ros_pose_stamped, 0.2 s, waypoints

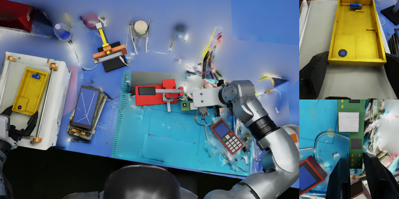R 270 -173 62, -5 28 -96, 99 10 -2, 16. L 212 366 130, 84 -19 -51, -21 -98 3, 68. Camera 159 8 873, 14 0 -99, 4 -100 1
right_pose: {position: {x: 0.2700, y: -0.1728, z: 0.0617}, orientation: {x: -0.663, y: -0.734, z: -0.089, w: 0.115}}
right_gripper: {position: 0.0163}
left_pose: {position: {x: 0.2123, y: 0.3657, z: 0.1299}, orientation: {x: 0.866, y: -0.083, z: 0.488, w: 0.063}}
left_gripper: {position: 0.0680}

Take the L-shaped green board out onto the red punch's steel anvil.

right_pose: {position: {x: 0.2702, y: -0.1729, z: 0.0618}, orientation: {x: -0.663, y: -0.734, z: -0.090, w: 0.115}}
right_gripper: {position: 0.0001}
left_pose: {position: {x: 0.2134, y: 0.3721, z: 0.1350}, orientation: {x: 0.863, y: -0.084, z: 0.496, w: 0.052}}
left_gripper: {position: 0.0524}
